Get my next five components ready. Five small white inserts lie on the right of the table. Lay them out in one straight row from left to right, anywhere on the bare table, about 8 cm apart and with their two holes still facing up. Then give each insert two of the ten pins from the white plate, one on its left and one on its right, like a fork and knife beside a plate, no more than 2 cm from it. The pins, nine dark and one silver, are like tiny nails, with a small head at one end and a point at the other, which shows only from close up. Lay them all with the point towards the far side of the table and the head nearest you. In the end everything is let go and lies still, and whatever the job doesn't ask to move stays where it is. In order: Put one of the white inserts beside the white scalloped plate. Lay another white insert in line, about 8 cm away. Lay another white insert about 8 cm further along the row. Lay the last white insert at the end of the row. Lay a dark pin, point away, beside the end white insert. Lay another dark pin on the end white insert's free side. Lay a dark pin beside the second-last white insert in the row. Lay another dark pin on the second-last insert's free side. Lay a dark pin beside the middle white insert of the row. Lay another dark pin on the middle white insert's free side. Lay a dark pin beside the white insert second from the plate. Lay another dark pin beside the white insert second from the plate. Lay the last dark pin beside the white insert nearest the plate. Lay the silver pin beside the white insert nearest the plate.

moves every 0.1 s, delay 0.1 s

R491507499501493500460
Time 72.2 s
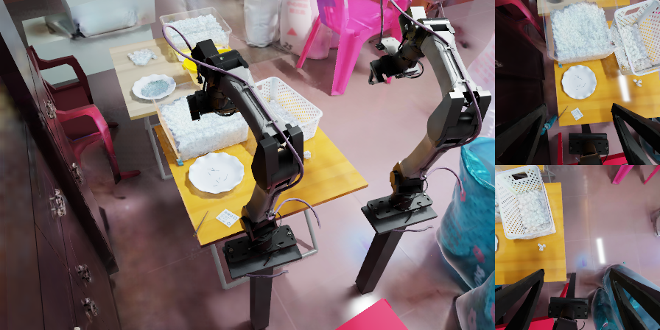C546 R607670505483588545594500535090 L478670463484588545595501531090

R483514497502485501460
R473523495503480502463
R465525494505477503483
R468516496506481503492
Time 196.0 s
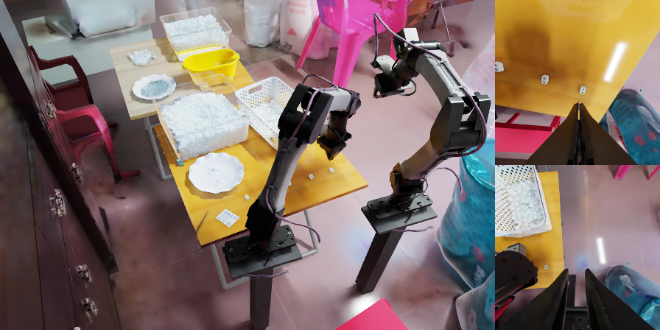C546 R606685505483588545594500535023 L572732480501600501578498563001

L513516502499515502500
L509517500499514502500
L507516500499513502500
L506517502499513502500
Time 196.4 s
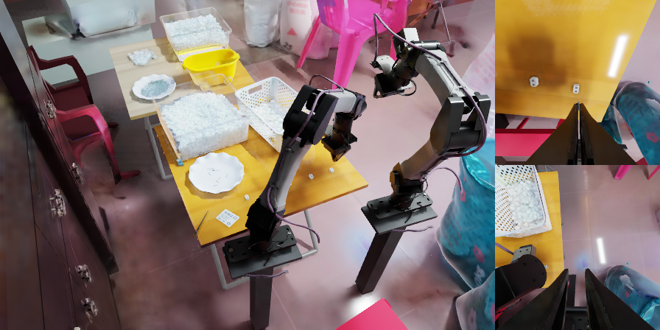C546 R606685505483588545594500535023 L576735480501600500585499552001

L505518503499512502500
L506518503500512501500
L505516502500511501500
L504514503500508501500
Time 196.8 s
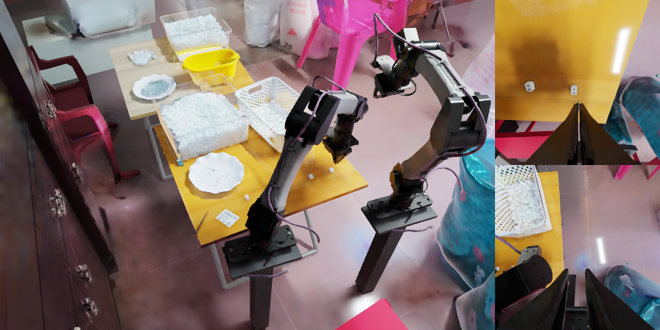C546 R606685505483588545594500535023 L577737480500600499590500544001

L503513503500506501500
L502512503500504501500
L502511503
L502510503
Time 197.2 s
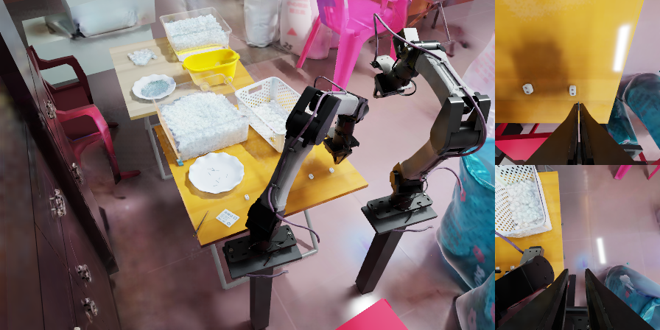C546 R606685505483588545594500535023 L577738480500600499592500540001

L502509503
L502506502
L501502502
L501499502
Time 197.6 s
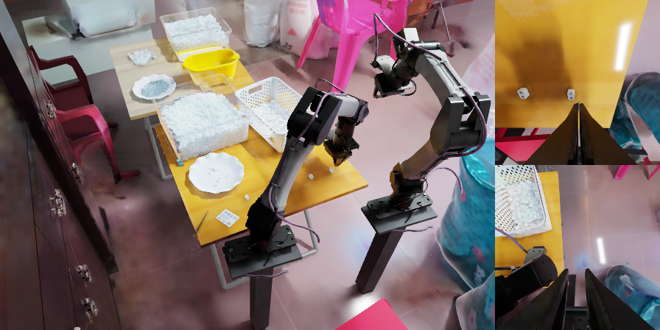C546 R606685505483588545594500535023 L578740480499600499593501538001

hold
hold
hold
hold
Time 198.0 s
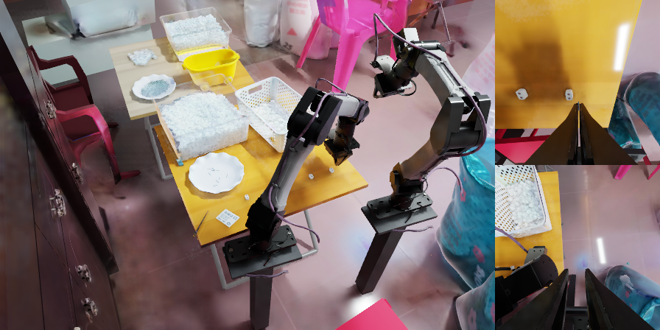C546 R606685505483588545594500535023 L578740481500600500593500538001

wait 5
L498505499
L498510498499499501500
L498513498
L498516498
L498515498
L498515498
L498514498
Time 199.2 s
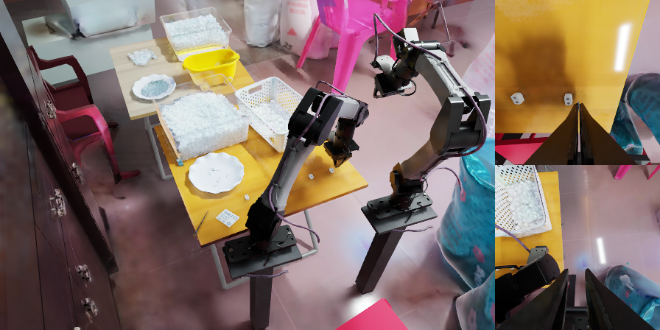C546 R606685505483588545594500535023 L578743481499600499593501538001

L498512498
L498510498
L499509499
L499508499
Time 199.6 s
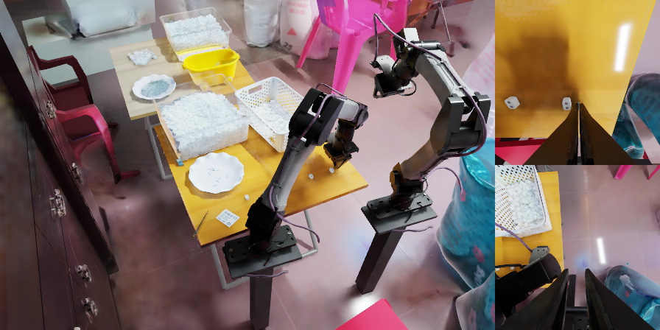C546 R606685505483588545594500535023 L579745481499600499593501538001

L499507499
L499505499
L499503500
L499503500
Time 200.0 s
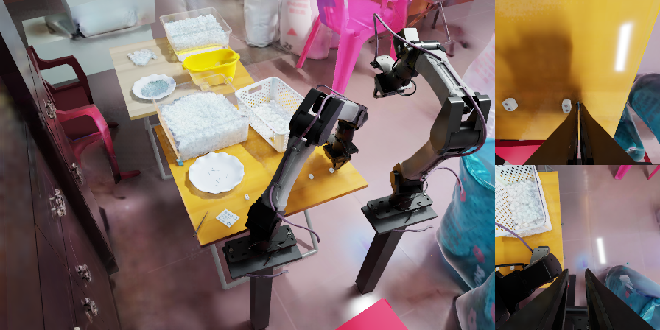C546 R606685505483588545594500535023 L578746481499600499593502538001

L499503500
L499503500
L499502499
L499502499
L498502499
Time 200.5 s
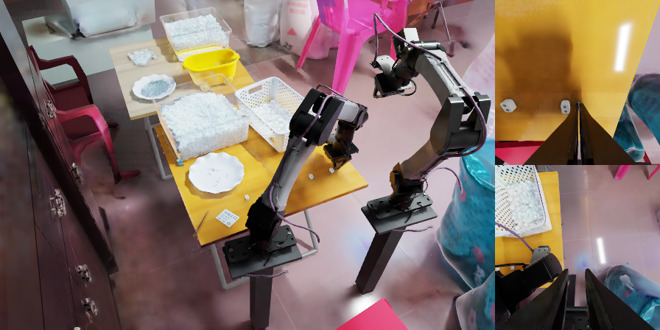C546 R606685505483588545594500535023 L579746482499600499593501538001

L498502499
L499501499
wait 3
L502495502502500498514
L504490505503500497507
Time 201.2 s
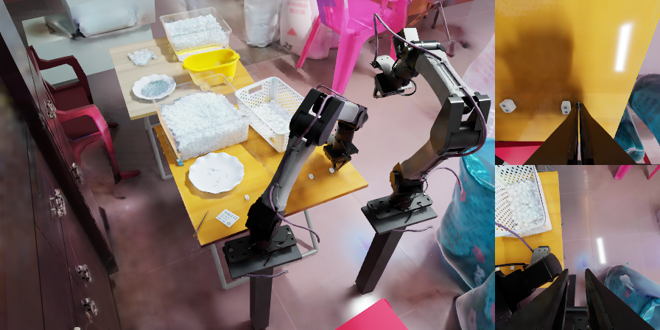C546 R606685505483588545594500535023 L578747481499600499593501538004

L506484507504500497500
L508477509504500496500
L506476506503500497500
L503476504502500498500
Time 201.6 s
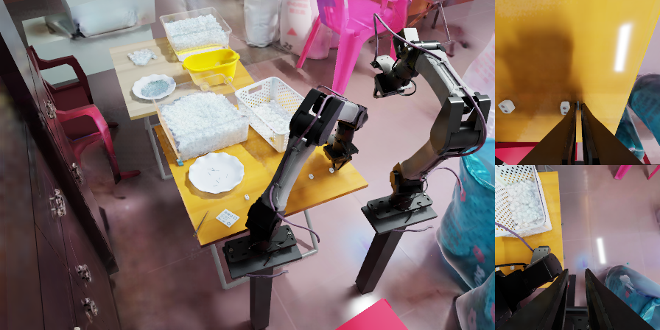C546 R606685505483588545594500535023 L579746482499600500592501538006

L490473497500492499500
L478468492499483500500
L467466489500478499500
L459466489502476499500
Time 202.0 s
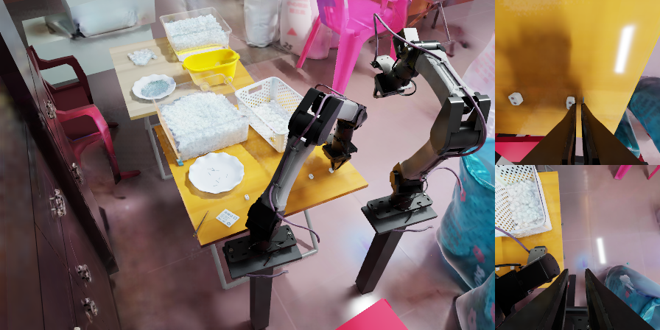C546 R606685505483588545594500535023 L576744480498600497589503545006

L465471492503480498500
L467476493503482498500
L467480495504483497500
L462482493504482497500
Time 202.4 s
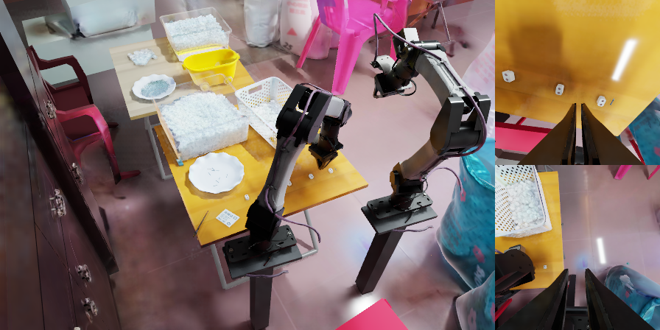C546 R606685505483588545594500535023 L562739475496600495578506563006

L474482498505487497500
L475482500505487497500
L473484500506487497500
L464485495505485497500
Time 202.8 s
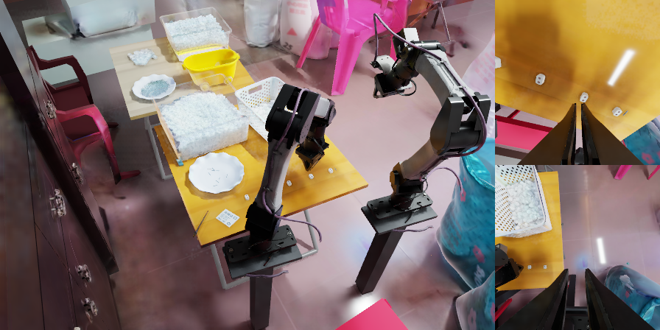C546 R606685505483588545594500535023 L551738472497600495567506574006

L472485498505488497500
L473485500505488497500
L471487500505487497500
L463489495504485498500
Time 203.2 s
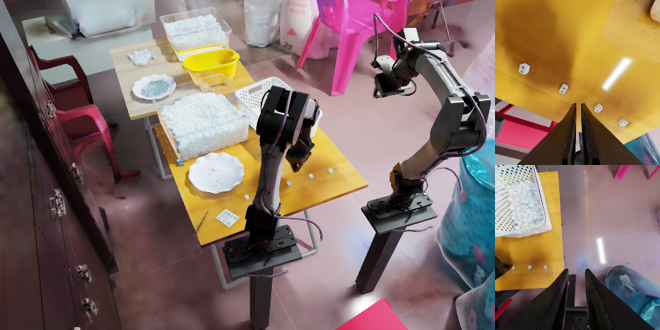C546 R606685505483588545594500535023 L540737470497600496556505583006

L472488498504488498500
L473488499505489498500
L470489499505488498500
L462490495504485498500
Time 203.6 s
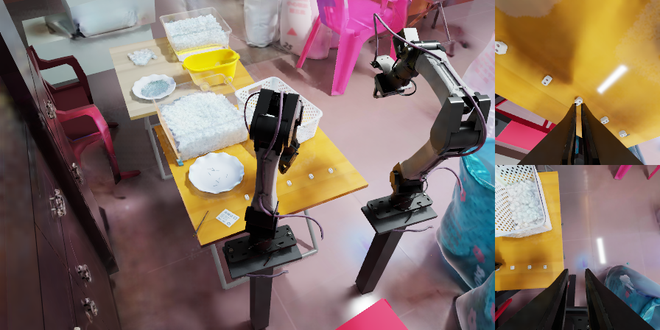C546 R606685505483588545594500535023 L529736468498600496543505590006

L470490498504488499500
L472491499504490499500
L470492499504489499500
L461492497504486499500
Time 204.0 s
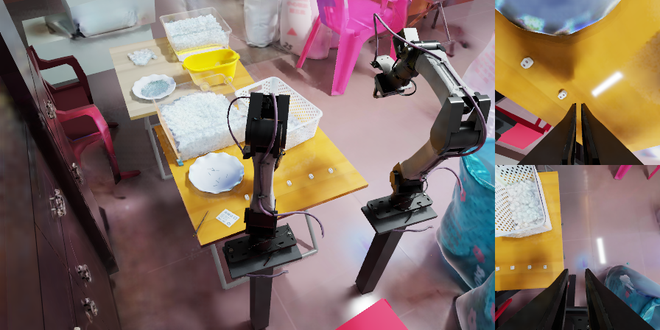C546 R606685505483588545594500535023 L518736466499600495529505595006

L470491499505490499500
L472492499505491499500
L470493500505491499500
L461495498504488500500
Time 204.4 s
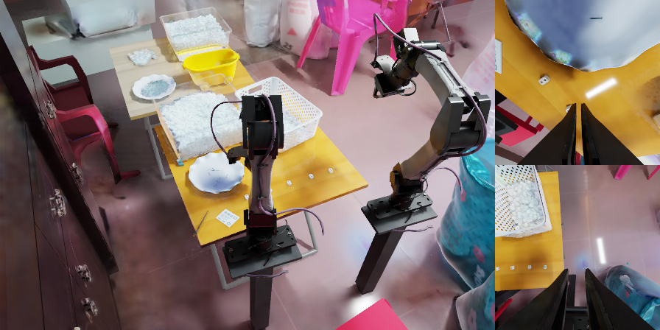C546 R606685505483588545594500535023 L507736464499600495514505599006

L470494500504492500500
L472495500504492500500
L468496500504491500500
L460498500504488500500
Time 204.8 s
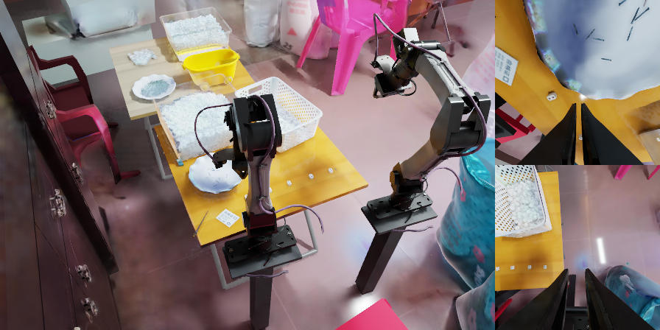C546 R606685505483588545594500535023 L496737463500600496500504600006

L459501500503486500500
L466503502503488500500
L472501506503491500500
L476498509504492501500
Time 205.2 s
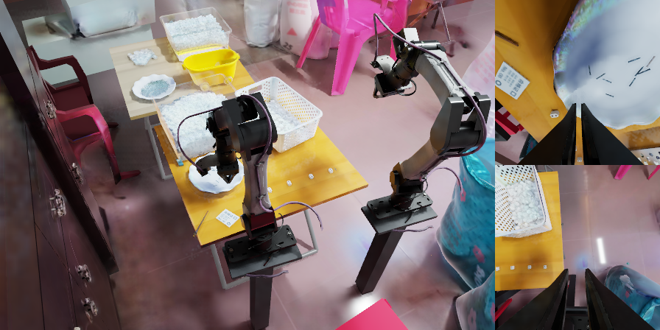C546 R606685505483588545594500535023 L484739460501600495482505598006

L483495510505495501500
L487497509505495501500
L489499508504494501500
L488500507503493501500
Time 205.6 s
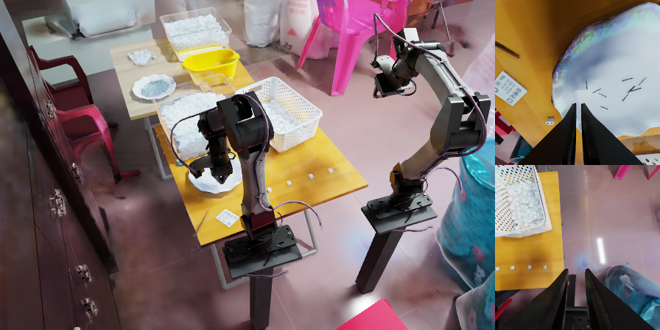C546 R606685505483588545594500535023 L479740461501600497476503597006

L489501507503492501500
L489500507503492501500
L488499508504492501500
L488499508504493501500
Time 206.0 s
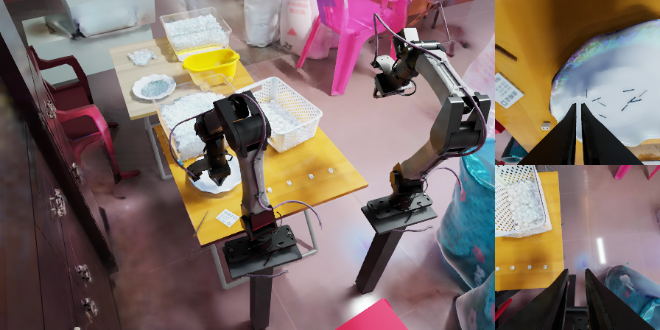C546 R606685505483588545594500535023 L477742460501600496469504595006

L490497508504495501500
L493495508504497501500
L495494508503498501500
L495494508503499501500
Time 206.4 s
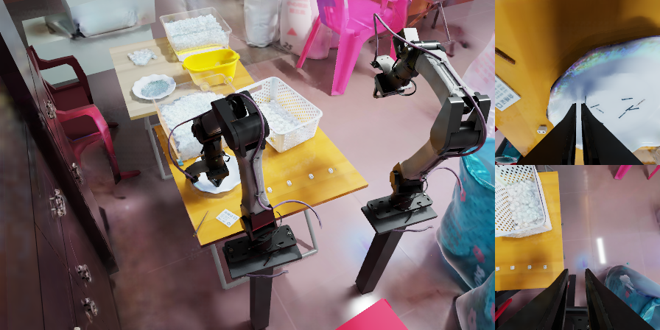C546 R606685505483588545594500535023 L475743460501600496465504593006

L496494508503499501500
L496494507503499501500
L497495506
L498496504
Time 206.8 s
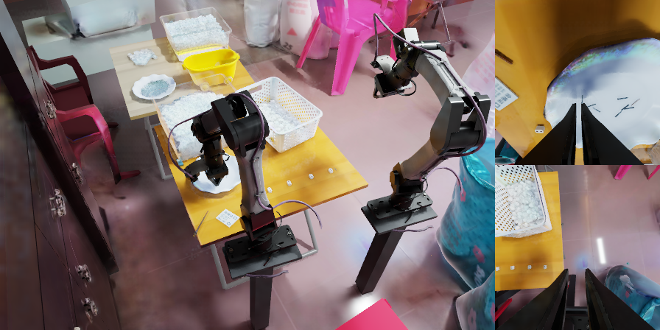C546 R606685505483588545594500535023 L475743461500600498464502593006

L499497503
L499497502
L500498501
hold
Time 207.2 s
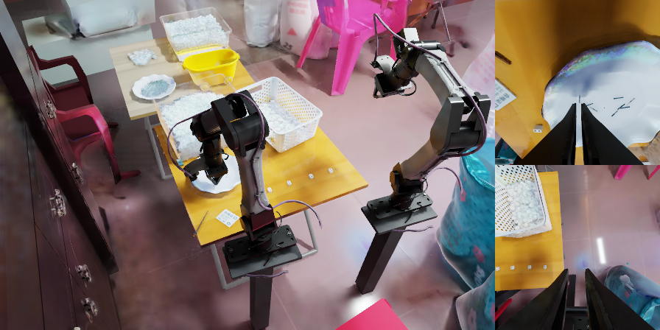C546 R606685505483588545594500535023 L474742462500600499463501593006

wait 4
L500501500501501500506
L501503501501501500506
L502506501
L503508501500502500500
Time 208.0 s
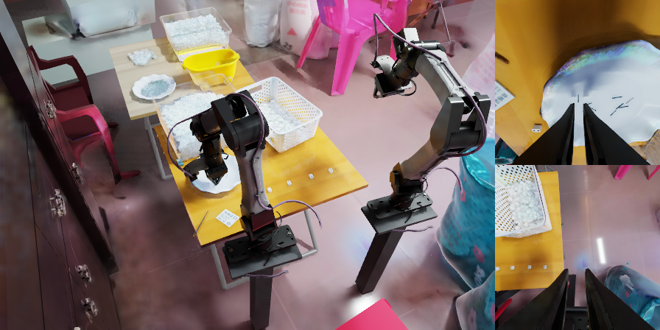C546 R606685505483588545594500535023 L474742463500600500463500593011

L504509499
L504510497
L505510495
L505509494497502499500
